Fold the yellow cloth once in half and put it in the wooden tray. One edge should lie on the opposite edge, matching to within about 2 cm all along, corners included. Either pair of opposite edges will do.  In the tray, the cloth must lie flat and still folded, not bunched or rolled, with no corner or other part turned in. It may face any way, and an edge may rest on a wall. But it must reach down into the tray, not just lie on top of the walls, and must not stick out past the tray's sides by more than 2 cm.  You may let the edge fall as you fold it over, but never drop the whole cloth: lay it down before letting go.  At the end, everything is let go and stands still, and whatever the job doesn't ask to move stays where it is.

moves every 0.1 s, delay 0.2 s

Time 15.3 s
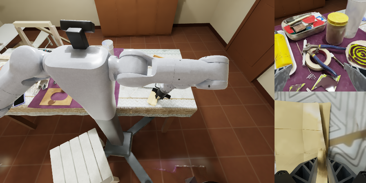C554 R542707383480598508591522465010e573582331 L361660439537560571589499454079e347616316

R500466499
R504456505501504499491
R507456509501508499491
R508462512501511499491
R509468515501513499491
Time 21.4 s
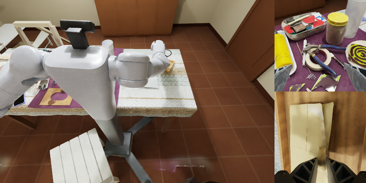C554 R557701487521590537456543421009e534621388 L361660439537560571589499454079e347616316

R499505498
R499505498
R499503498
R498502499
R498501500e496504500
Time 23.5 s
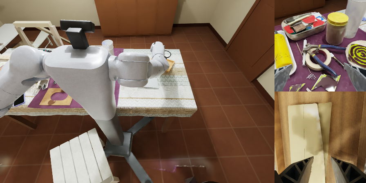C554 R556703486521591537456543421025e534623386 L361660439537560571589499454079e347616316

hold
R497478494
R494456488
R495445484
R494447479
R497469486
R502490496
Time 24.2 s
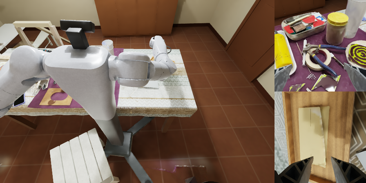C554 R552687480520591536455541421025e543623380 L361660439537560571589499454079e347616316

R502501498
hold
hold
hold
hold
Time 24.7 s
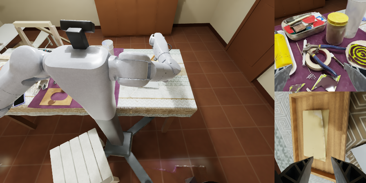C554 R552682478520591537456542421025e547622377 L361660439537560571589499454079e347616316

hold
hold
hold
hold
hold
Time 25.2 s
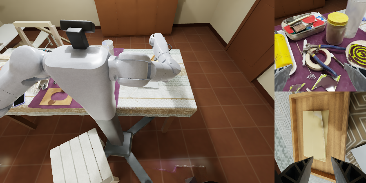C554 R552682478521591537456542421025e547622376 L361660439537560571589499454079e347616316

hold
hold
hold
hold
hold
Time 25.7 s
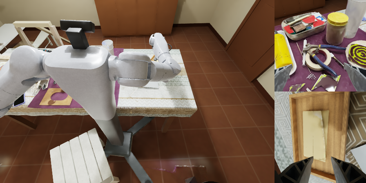C554 R552682478521591537456542421025e547622376 L361660439537560571589499454079e347616316

done
